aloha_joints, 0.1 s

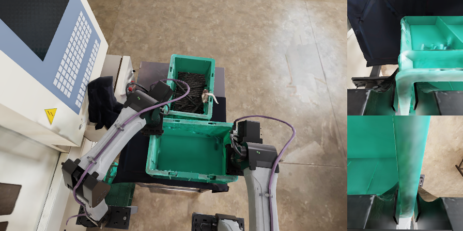R joints -2 75 73 -81 2 -2, 195 -243 177, 13 -4 -99, 0 -100 3, 19. L joints -28 110 108 -81 -2 -29, 308 50 172, 13 -4 -99, 1 -100 4, 19. Camera 78 -36 906, 40 2 -92, 9 -100 1
[-0.494, 1.911, 1.885, -1.413, -0.028, -0.502, 0.21, -0.033, 1.308, 1.278, -1.409, 0.033, -0.032, 0.22]

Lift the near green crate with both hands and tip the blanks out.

[-0.495, 1.938, 1.744, -1.346, -0.027, -0.486, 0.00, -0.027, 1.360, 1.131, -1.363, 0.000, -0.009, 0.00]
